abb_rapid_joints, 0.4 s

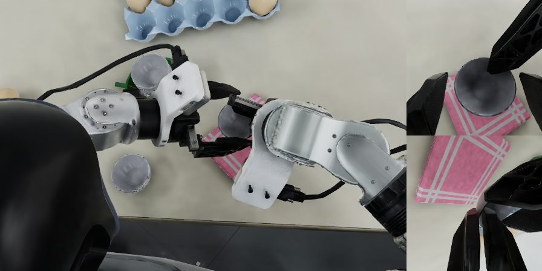R joints -36 -53 28 -28 -41 -25 66, 263 -70 76, 40 42 -81, 14 85 51, 4. L joints -48 37 -33 -22 -38 53 -21, 266 -45 86, 27 -81 -51, -95 -33 1, 68. Camera -17 -195 727, 36 27 -89, 12 -96 -24
T_ROB_R: MoveAbsJ [-36.2,-52.8,28.0,-28.1,-41.4,-24.9,65.9], vmax, fine, tool0;
T_ROB_R: g_MoveTo 3.6;
T_ROB_L: MoveAbsJ [-47.6,37.4,-32.8,-22.3,-38.5,53.2,-20.8], vmax, fine, tool0;
T_ROB_L: g_MoveTo 67.8;

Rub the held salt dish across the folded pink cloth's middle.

T_ROB_R: MoveAbsJ [-30.4,-49.2,32.5,-21.7,-54.4,-27.2,55.4], vmax, fine, tool0;
T_ROB_R: g_MoveTo 0.0;
T_ROB_L: MoveAbsJ [-45.3,44.9,-24.7,-30.2,-45.1,57.8,-22.7], vmax, fine, tool0;
T_ROB_L: g_MoveTo 67.9;
